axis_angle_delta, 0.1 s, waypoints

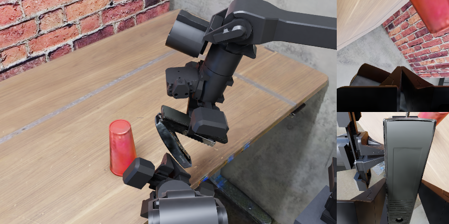R 289 -60 221, 21 22 -95, 76 -65 2, 33. L 315 -17 131, 77 -64 -1, 54 64 55, 0. Camera -78 359 724, 55 -53 -65, -69 -72 0

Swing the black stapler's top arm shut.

right position: -0.1 0.1 0.0; rotation: -0.02 -0.41 0.91 0.5; gripper: 0.0
left position: -0.7 -0.7 -0.1; rotation: -0.73 0.36 0.57 0.6
